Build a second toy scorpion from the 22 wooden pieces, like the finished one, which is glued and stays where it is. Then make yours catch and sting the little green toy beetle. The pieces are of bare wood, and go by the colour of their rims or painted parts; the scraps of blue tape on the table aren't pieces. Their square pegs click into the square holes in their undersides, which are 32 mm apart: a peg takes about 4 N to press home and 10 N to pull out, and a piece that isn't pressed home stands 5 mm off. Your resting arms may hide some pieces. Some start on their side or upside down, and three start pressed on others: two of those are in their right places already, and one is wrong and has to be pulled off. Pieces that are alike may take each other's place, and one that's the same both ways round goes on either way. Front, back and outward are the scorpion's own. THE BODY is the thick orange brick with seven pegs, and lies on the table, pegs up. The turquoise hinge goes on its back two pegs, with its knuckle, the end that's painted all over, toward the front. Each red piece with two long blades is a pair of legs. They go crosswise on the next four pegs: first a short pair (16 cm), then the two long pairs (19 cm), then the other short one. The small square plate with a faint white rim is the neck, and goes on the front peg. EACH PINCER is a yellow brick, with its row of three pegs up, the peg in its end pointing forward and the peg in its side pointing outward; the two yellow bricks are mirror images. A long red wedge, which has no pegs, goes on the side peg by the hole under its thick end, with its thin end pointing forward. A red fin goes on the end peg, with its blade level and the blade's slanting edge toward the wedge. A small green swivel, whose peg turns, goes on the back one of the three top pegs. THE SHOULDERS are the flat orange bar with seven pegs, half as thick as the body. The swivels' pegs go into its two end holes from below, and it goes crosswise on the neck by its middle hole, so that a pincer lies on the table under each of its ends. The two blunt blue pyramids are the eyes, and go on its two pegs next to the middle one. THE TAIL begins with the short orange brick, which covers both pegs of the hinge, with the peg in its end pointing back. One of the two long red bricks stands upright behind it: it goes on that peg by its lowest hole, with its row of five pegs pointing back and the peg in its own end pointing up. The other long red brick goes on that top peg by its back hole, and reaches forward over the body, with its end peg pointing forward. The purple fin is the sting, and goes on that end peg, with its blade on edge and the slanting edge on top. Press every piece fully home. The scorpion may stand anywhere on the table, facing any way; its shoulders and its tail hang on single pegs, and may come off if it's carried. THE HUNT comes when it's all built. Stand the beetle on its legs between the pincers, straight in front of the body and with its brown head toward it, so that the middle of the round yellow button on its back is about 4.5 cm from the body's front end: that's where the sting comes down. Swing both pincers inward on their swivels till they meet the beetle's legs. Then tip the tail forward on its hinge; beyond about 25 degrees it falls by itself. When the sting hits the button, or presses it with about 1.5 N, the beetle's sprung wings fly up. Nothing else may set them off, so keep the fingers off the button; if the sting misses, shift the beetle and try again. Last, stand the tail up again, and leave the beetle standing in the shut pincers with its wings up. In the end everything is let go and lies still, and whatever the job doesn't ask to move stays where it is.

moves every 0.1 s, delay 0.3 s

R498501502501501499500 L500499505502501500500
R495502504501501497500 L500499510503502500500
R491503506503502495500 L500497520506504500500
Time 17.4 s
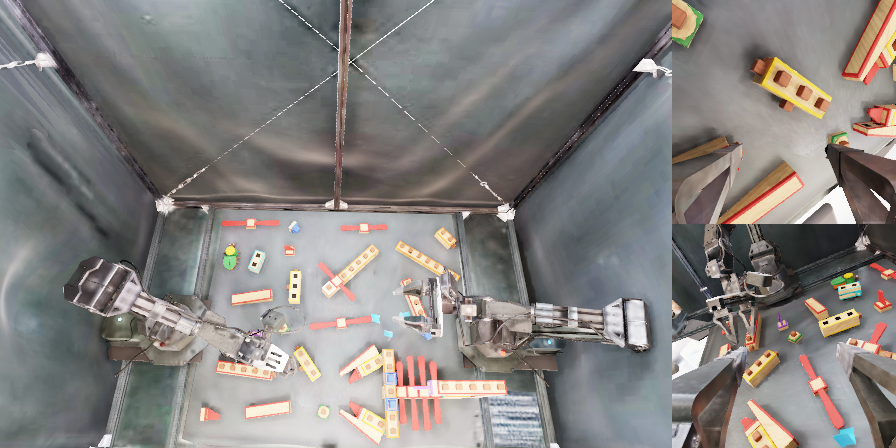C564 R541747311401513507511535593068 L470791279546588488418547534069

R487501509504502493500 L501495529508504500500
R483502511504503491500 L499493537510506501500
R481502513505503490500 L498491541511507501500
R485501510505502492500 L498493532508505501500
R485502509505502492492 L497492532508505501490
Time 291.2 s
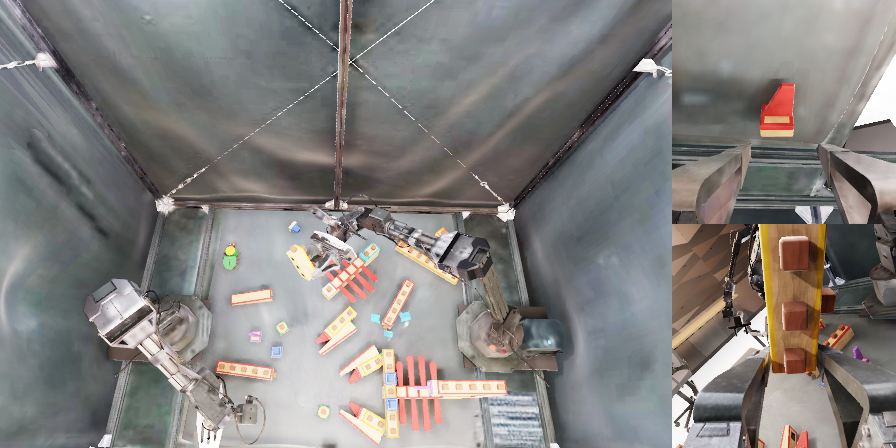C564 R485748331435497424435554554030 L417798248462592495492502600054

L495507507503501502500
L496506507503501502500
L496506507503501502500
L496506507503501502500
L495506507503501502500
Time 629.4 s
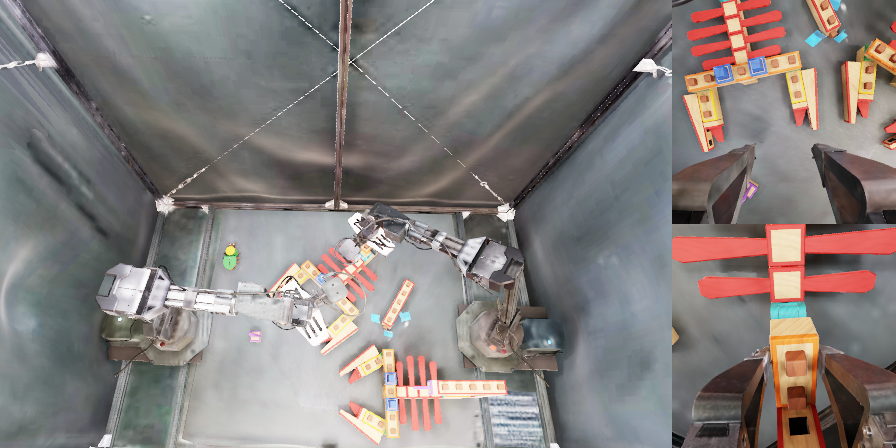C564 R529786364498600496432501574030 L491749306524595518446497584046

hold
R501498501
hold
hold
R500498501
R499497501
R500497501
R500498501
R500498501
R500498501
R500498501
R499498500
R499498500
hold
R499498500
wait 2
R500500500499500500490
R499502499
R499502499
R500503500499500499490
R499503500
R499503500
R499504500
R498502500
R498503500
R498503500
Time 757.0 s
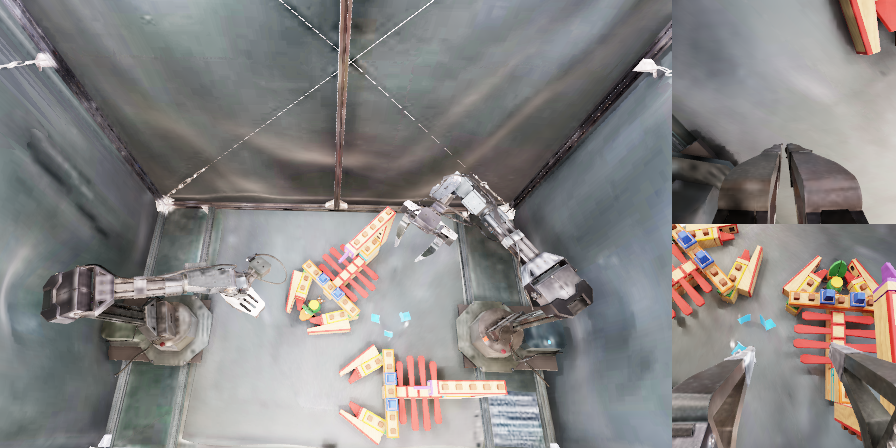C564 R549739342453569445423498564056 L439785320499600499418500558002

R499515503
R499516502
R499515501
R499515502
R499516502
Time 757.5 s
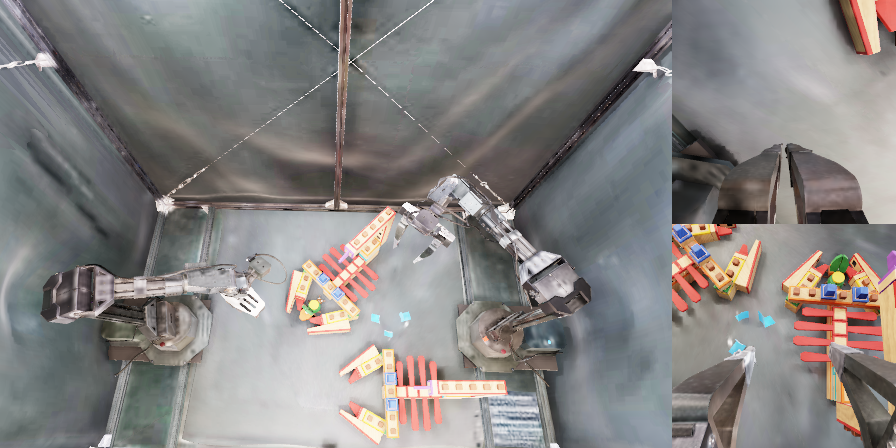C564 R549743342453569445424498565056 L439785320499600499418500558002

R499513502
R500510502
R499508501
R499508502
R500508502
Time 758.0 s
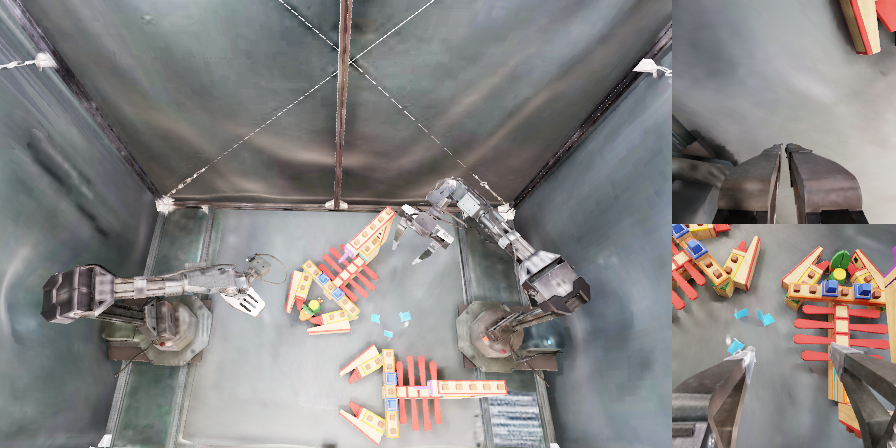C564 R549745342452569446424498565056 L439785320499600499418500558002

R500508501
R499508502
R499508501
R499508502
R500507502
R499508502
R499508502
R500508502
R499507502
R499508502
R499508502
R499507502
R500508501
R500508502
R500508502
R499507501
R499508502
R500508502
R499507502
R499507502
R499502502 L503500502
R499498502500497499500 L508500504
R496490501502495498500 L515499509500498500500
R493484499503493497500 L522498513
R487485494505490494495 L530499519500496499500
R482489490505489490495 L534501523500496498500
R476496485507489486485 L536503525500496498500
R471501482508490484488 L535504527501496498500
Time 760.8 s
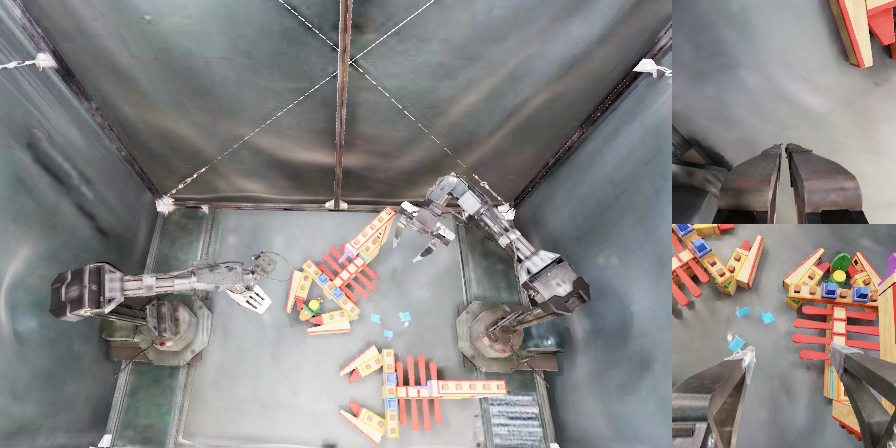C564 R548741342456572446421498561055 L443786322498600499418499557002

R467506480510491484481 L530507523501496499500
R465510478511492484487 L526509521500497499500
R473509484509494488492 L518507515
R474510483509495489486 L513508511
R472511481511497490487 L510511508
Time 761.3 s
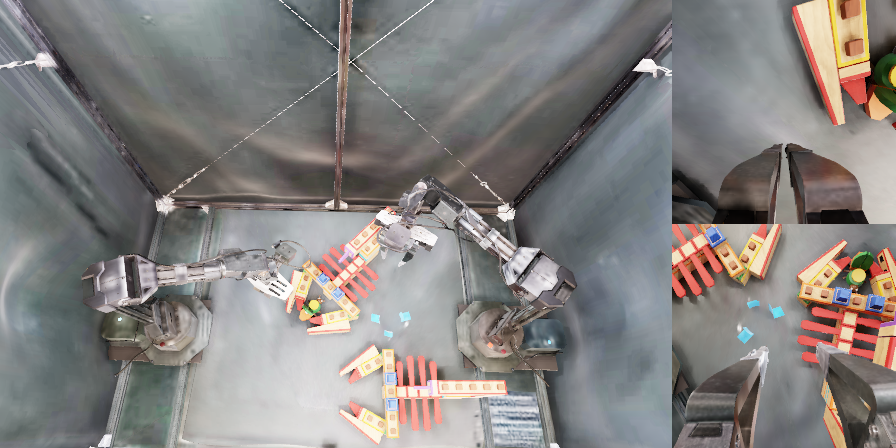C564 R538738334478585451415508552032 L456789331498600498415499552002

R471511479511496490493 L508511508501499498500
R468512474512496492490 L506510507
R469514475512497493491 L504510505
R468515474513498494500 L501511503
R477511481509498497500 L499508502
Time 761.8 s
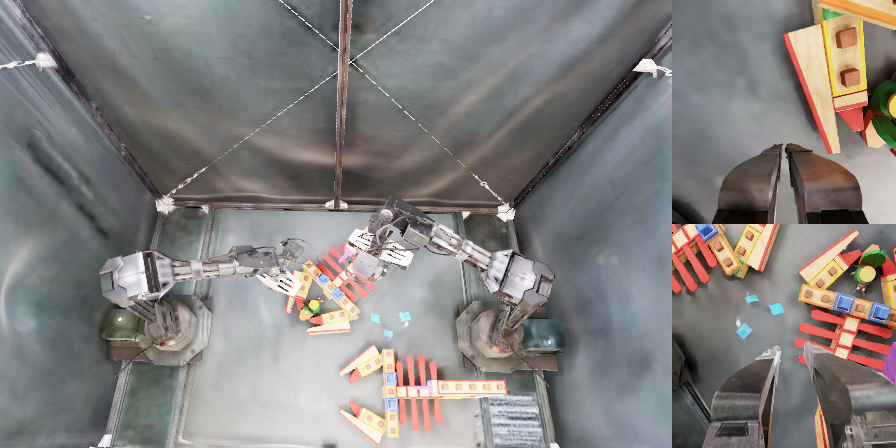C564 R527741325494593464414514549014 L461794334498600498414499551002

R478515482508499498500 L499506503
R476519482509500498500 L499506502
R471523476510500498500 L498508502
R478516479507498499500 L498505502
R480519482507498500500 L498504502
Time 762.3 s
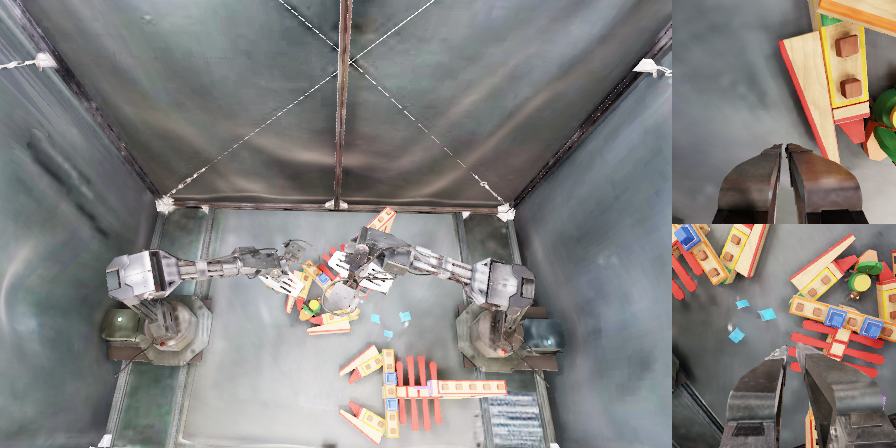C564 R517745316500597477415512551004 L462798335499600499414500551002

R479525484507499500500 L498503502
R475531479508499500500 L498504502
R477535476507498500500 L498503502
R479536478507498501500 L498501502
R483535482506499500500 L497500502
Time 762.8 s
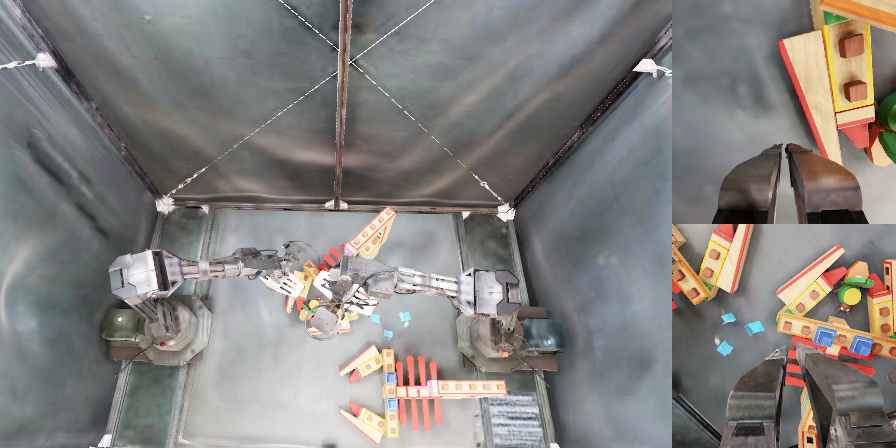C564 R508755307502599489416508553004 L462800335499600499414500551002

R486539486505499500500 L497500502
R488543487504498500500 L498500502
R490537490504498500500 L499499502
R493538491503498499500 L499499502
R494541491503498499500 L498500502
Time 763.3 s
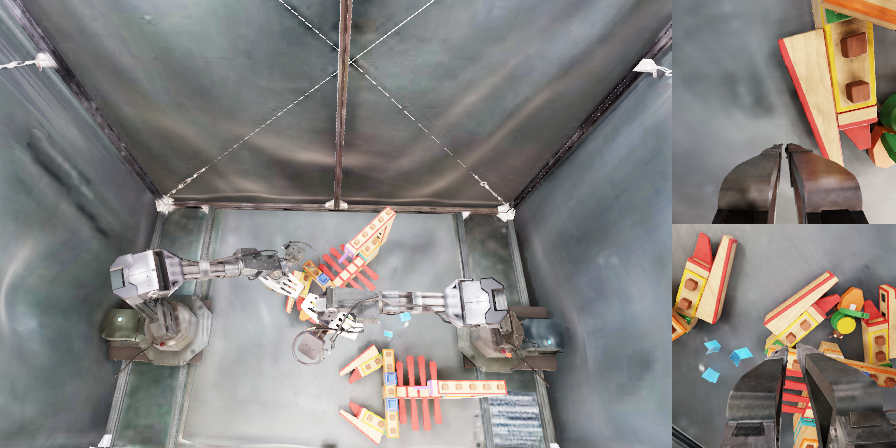C564 R501767300500600495416503554004 L462801335499600499414500551002

R497545492503498499500 L498500502
R498543494503498500500 L499499502
R499529495 L499499503
R500527496 L499499503
R500526496 L498500502
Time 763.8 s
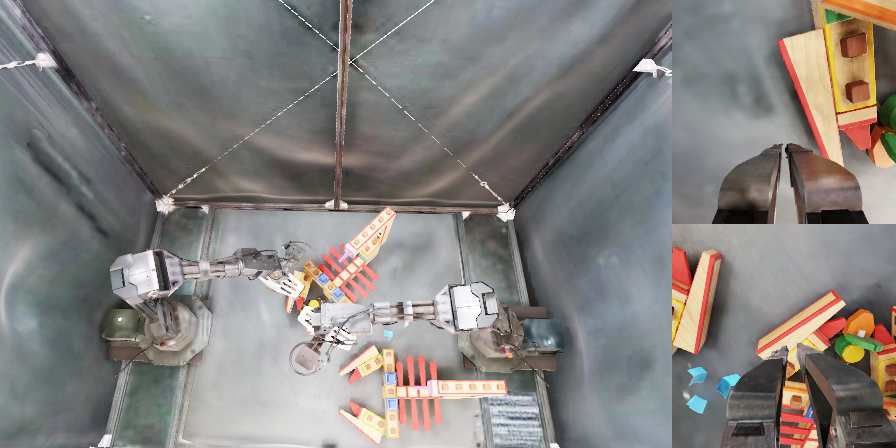C564 R499782297499600498415501553004 L462801335499600499414500551002

R501524496 L498500502
R501522497 L498500502
R500519496 L499499502
R500519497 L498500502
R500515497 L498499502
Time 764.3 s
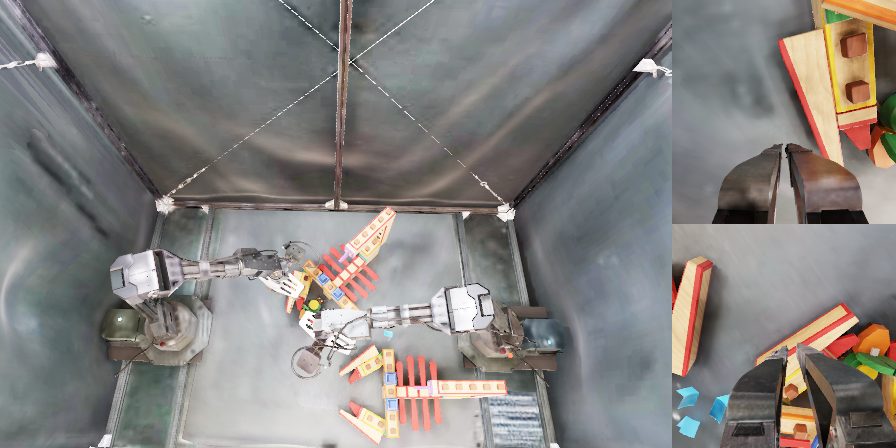C564 R499791296499600498415500553004 L462801335499600499414500551002

R500514498 L498500502
R500514497 L499499502
R501515497 L498500502
R501513497 L498500502
R501511497 L498500502
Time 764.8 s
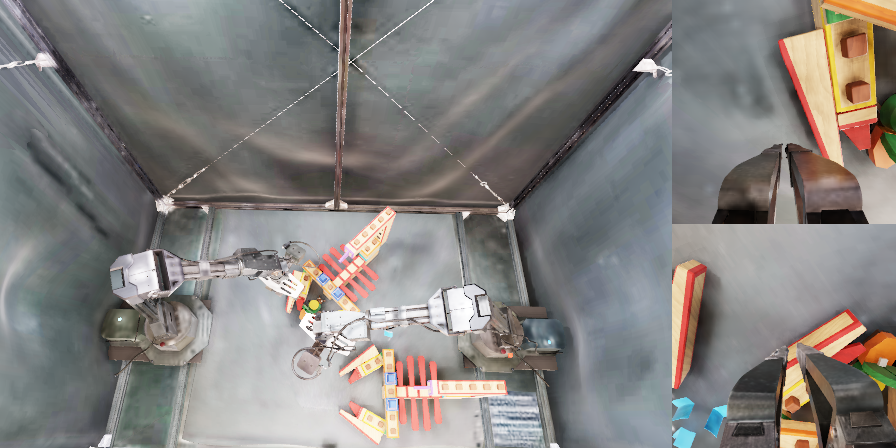C564 R499795296499600498415500553004 L462801335499600499414500551002

R500511497 L498500502
R500510498 L498500502
R500509496 L498499502
R500507498 L498499502
R500506498 L499499502
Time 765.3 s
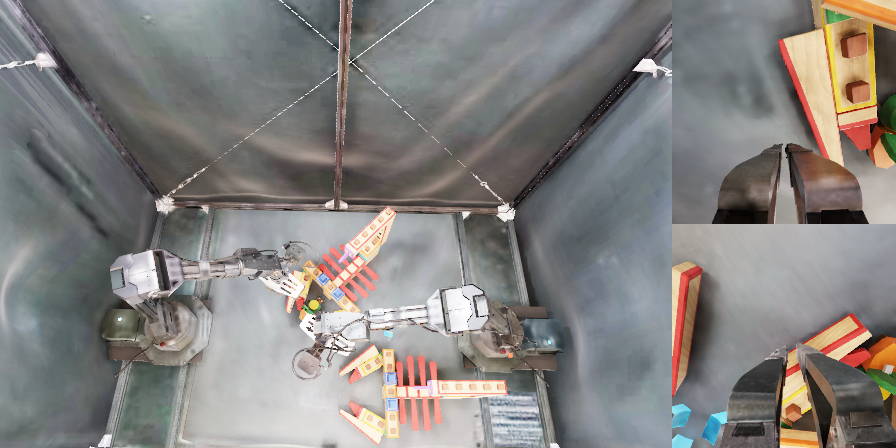C564 R499798296499600498415500553004 L462801335499600499414500551002

R501506498 L498500502
R501506498 L498500502
R500506498 L498499502
R500506498 L498499502
R500506498 L498500502
R501506498 L498499502
R500505498 L498499502
R500502497 L498500502
R500502498 L498500502
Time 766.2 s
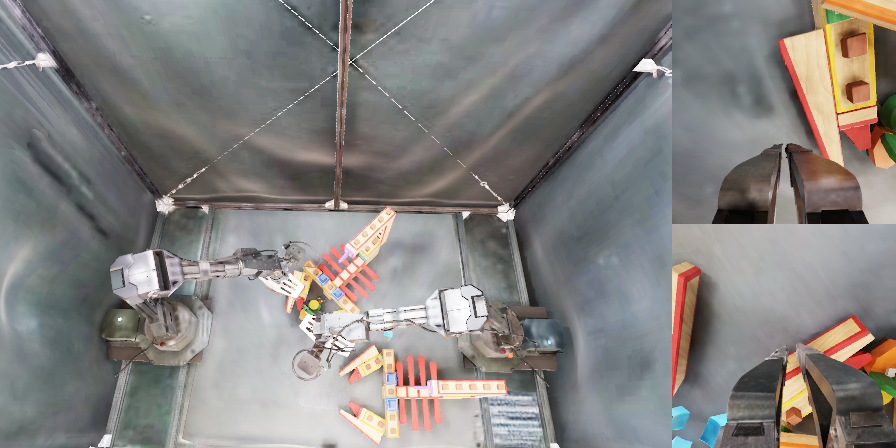C564 R499799296499600499415500553004 L462801335499600499414500551002

L498499502
R501502499 L498499502
R500502499 L498499502
R500502499 L498499502
L498500502
L499499501
hold
L500499502
hold
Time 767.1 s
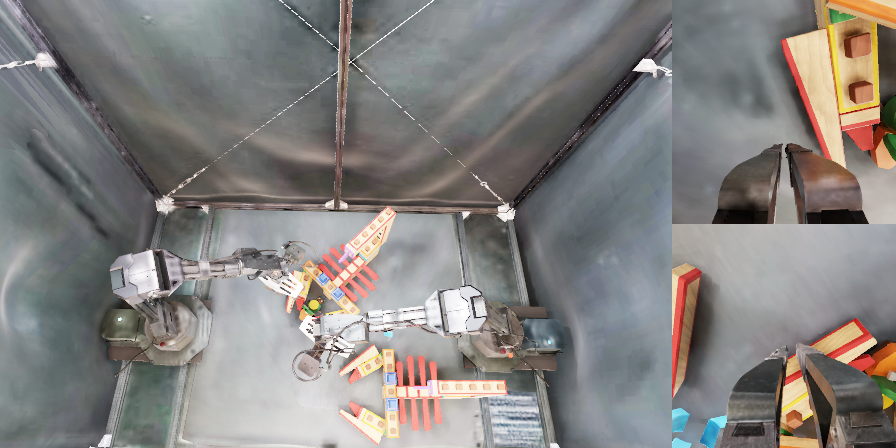C564 R499800296500600499415500553004 L461801335499600498414499551002

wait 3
R499505500 L500504501
R499511500500501500500 L501509501
R500515500 L500513501
R501514500 L499514499
R502511503 L502511499
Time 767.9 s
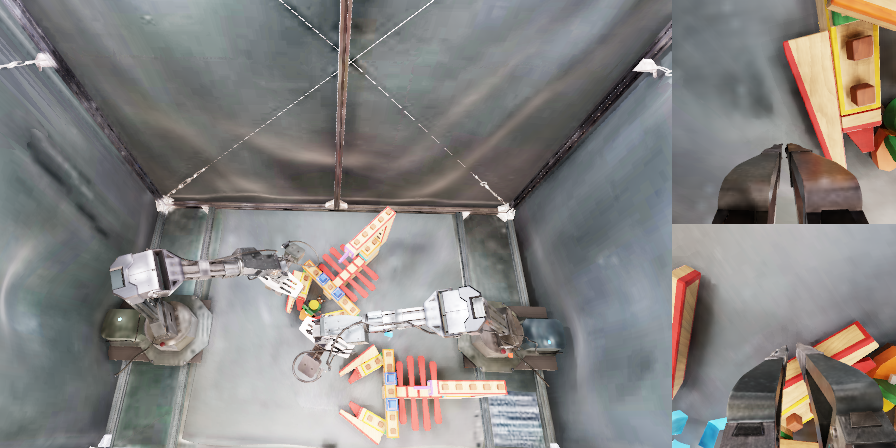C564 R499801296499600500415500552004 L461802336499600499414500551002

R502510505 L504509498
R501506508 L507506497
R500503510 L509503497
R498502514 L512500494
R495501515 L513499492
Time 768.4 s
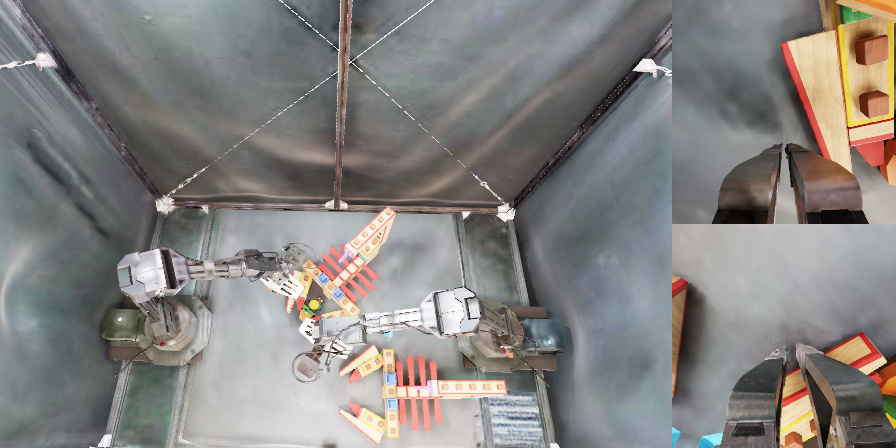C564 R498805296499600500415500552004 L462806336499600499414500550002

R493499514 L512499492
R494498512 L511499493
R495498510 L509498495
R496498511 L509499494
R497499510 L509498495
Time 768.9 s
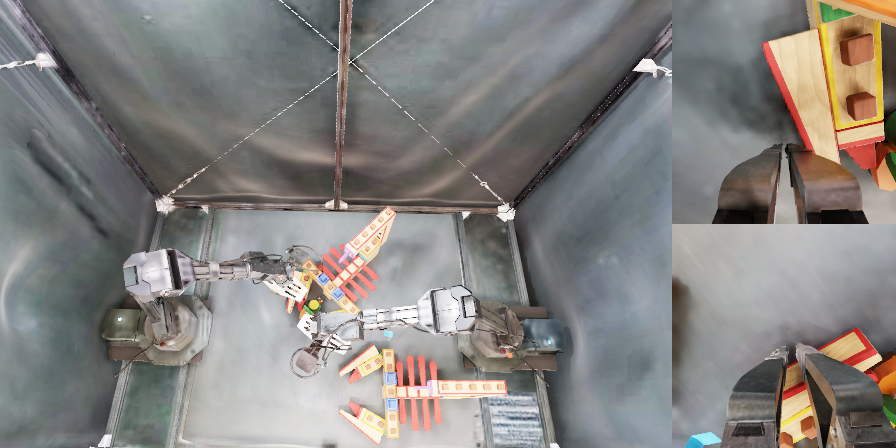C564 R497807299500600500415500552004 L464807334498600499413499550002

R498499510 L509499495
R499498506 L506498495
R500498503 L504499497
R500497500 L501497497
R502496496 L499495498
R501492496 L499495497
R501488497 L500496498
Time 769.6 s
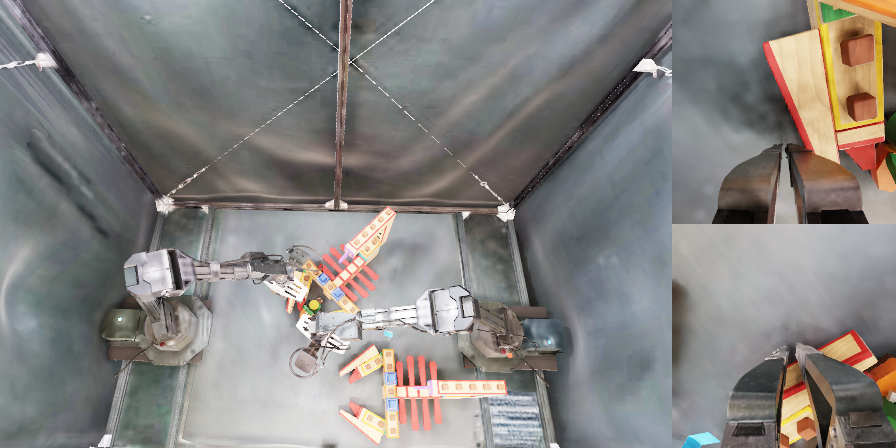C564 R496807299500600499415501552004 L464807334498600499413499550002

R501480497 L501497498
R500472497 L501497498
R497465497 L500498498
R497465497 L501498499
R497468497 L501498499
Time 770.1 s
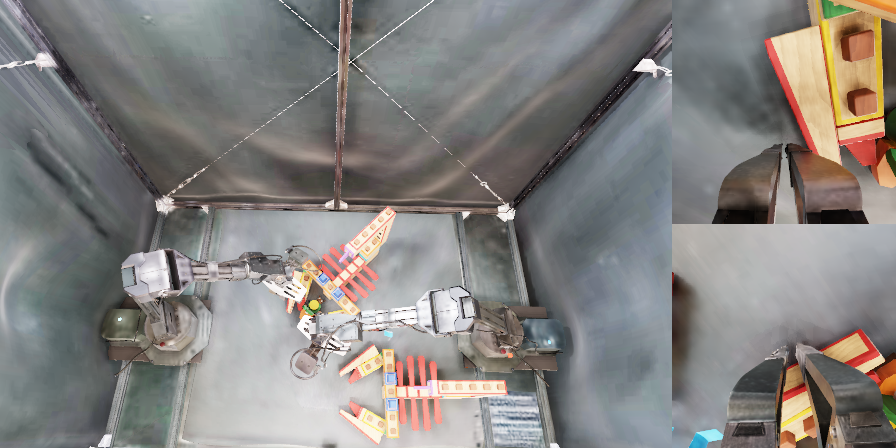C564 R498805298502600500415502553004 L464806334498600499413499550002

R497471497 L501498499
R499474495 L501493499
R500475493 L500489498
R504472489500498503500 L499480499
R508468486500496502500 L499475499
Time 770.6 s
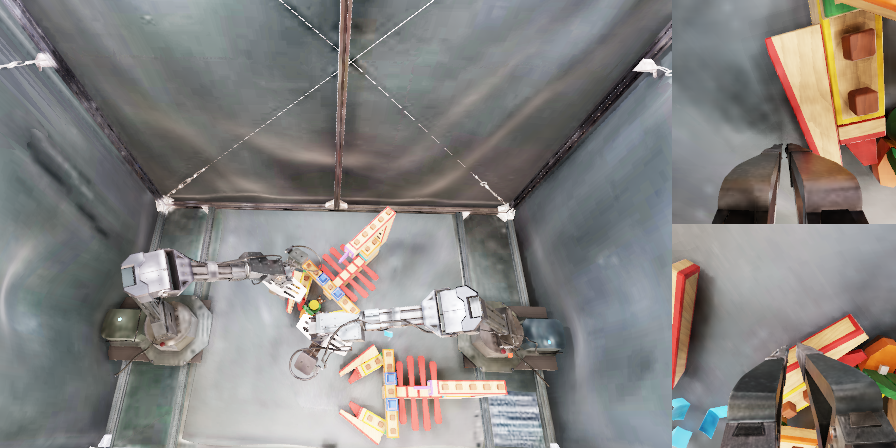C564 R498797297503600500415502553004 L463806334498600499413499550002

R514462482500495502511 L498466498500500498509
R519460478500495502511 L498460497500501498509
R524457476499494501530 L496458492500502498530
R527455476499493501525 L493460487501504498526
R529458479500494501534 L491465484501504499535
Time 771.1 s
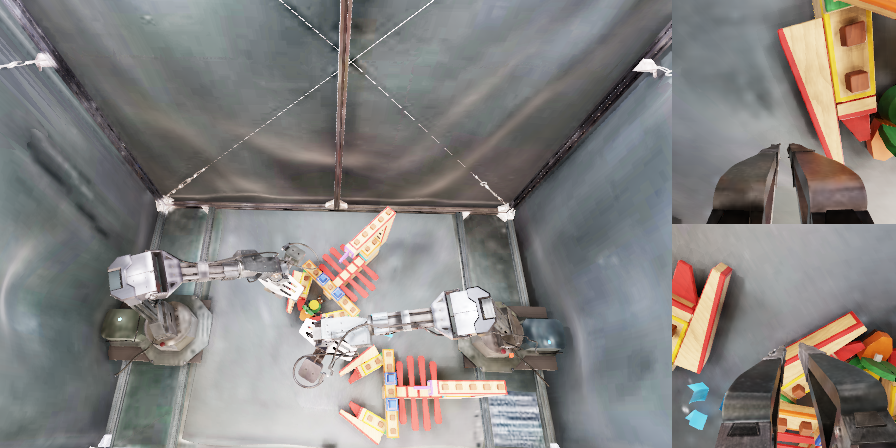C564 R501787291501600500413501549010 L461798333498600498414499550007

R528460480500494501522 L491468481500505499522
R528465482500494501517 L489474482500504499518
R528470485500495500507 L488479484500504499507
R519479491500497500500 L492487488
R518485493500497500500 L495501491
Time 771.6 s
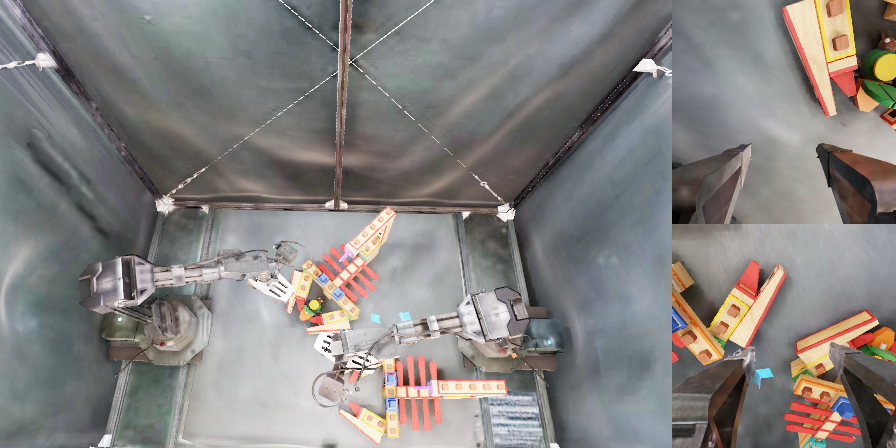C564 R512771281500600500409500541057 L456783328498600499416499554056

R519488493500497500500 L496509493
R516488494 L498509494
R513496495499498501500 L500509495
R511505496 L501509496
R509506498500499500500 L501508497
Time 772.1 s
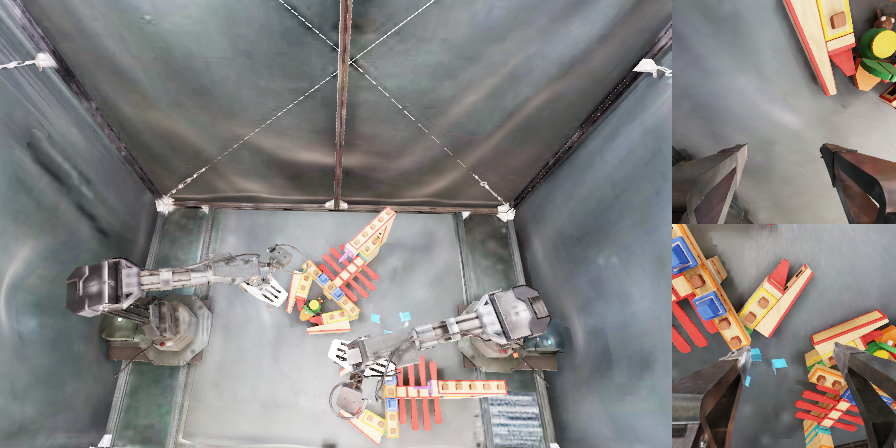C564 R519763277500600500406500535062 L453781325499600499417500556060

R506507497 L500508497
R503506499 L500507497
R502506499 L501507497
R502504500 L501506497
R502506500 L500504497
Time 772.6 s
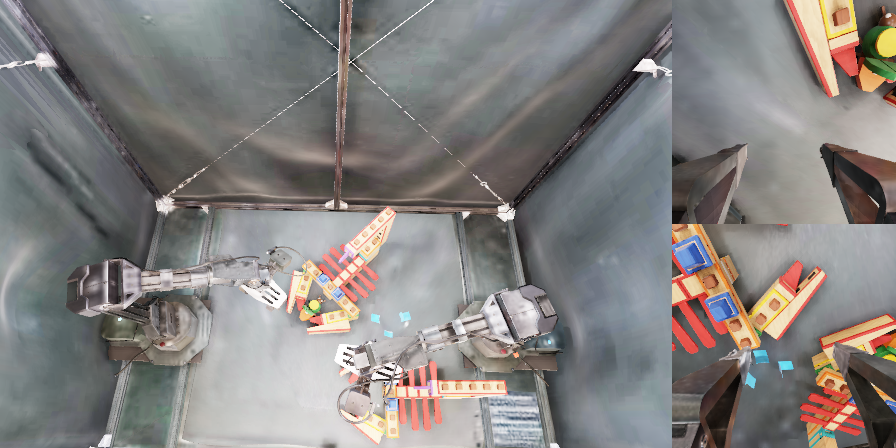C564 R523766275501600500406501533062 L453784324500600499417500556060

R501506500 L501503498
R502504500 L501502498
R501503501 L500502498
R502502500 L501502497
L501502497
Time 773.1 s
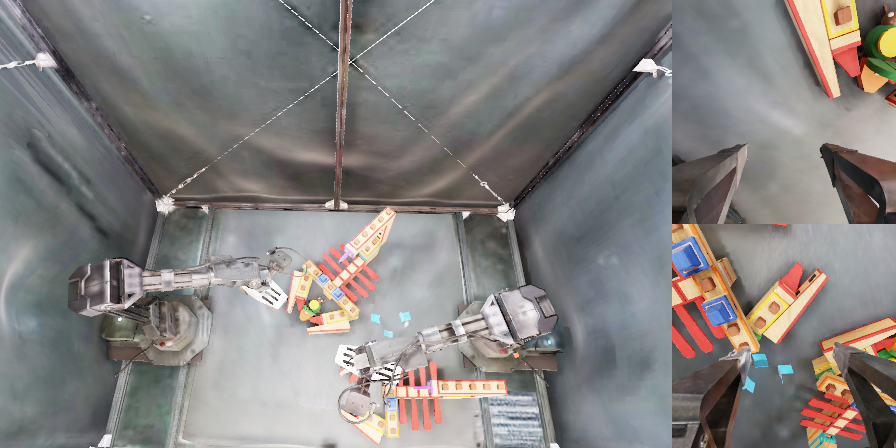C564 R523768275500600500406500533062 L453785324500600499417500556060

R502500500 L500502498
L501502497
L501501497
L500502498
L500502498
L500502497
L501501498
L501501498
L501502497
L501502497
L500502497
L501501497
L501502497
L501502497
L501502497
L501502497
L501502497
L501501498
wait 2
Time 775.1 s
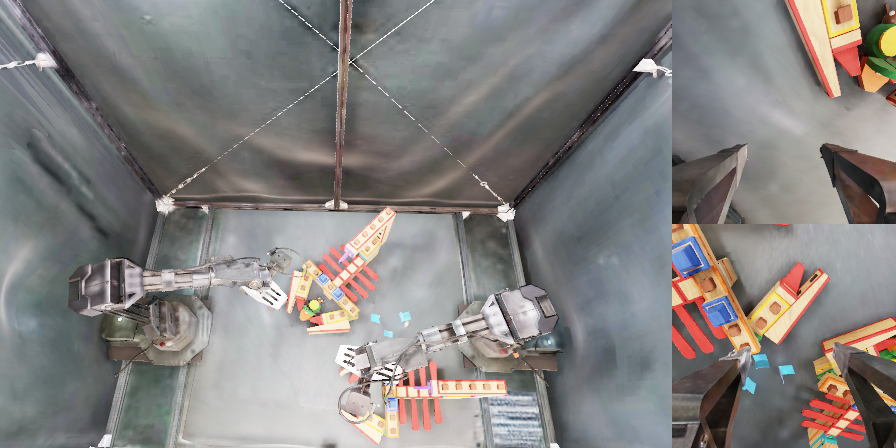C564 R523769275500600500406500533062 L453785324499600499417500556060

hold
hold
hold
hold
hold
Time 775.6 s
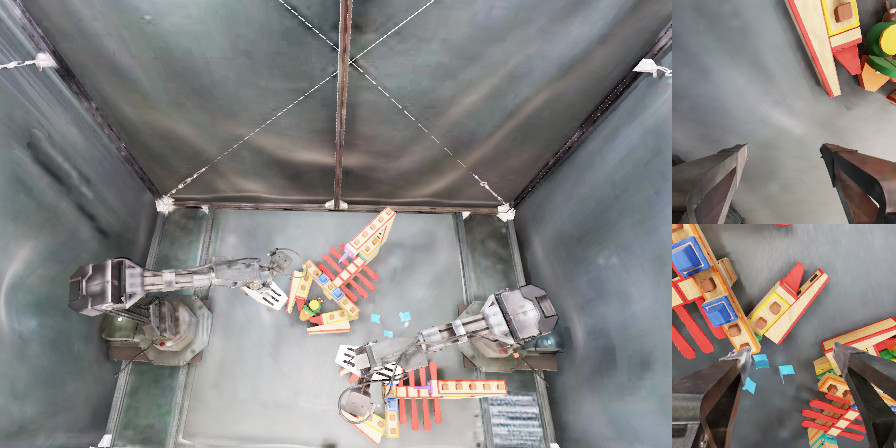C564 R523769275500600500406500533062 L453785324499600499417500556060

hold
hold
hold
hold
hold
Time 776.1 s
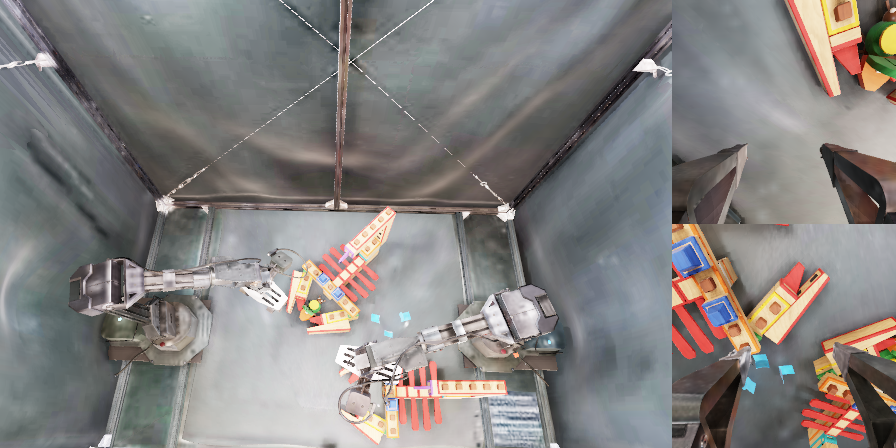C564 R523769275500600500406500533062 L453785324499600499417500556060

hold
hold
hold
hold
hold
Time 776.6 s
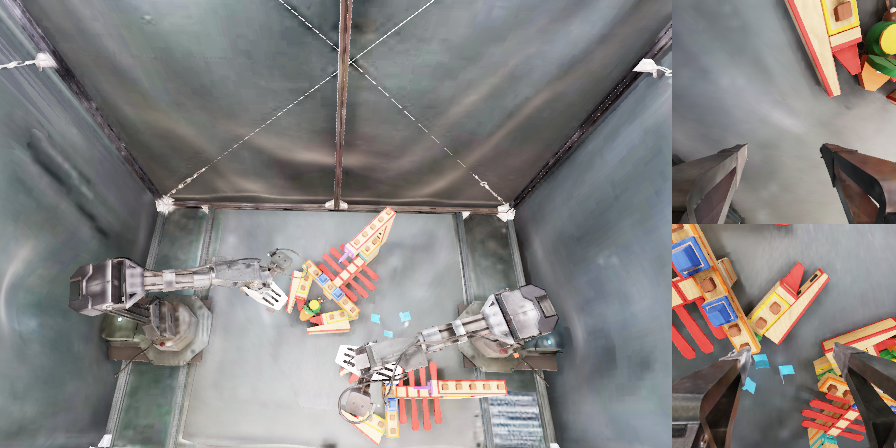C564 R523769275500600500406500533062 L453785324499600499417500556060

done
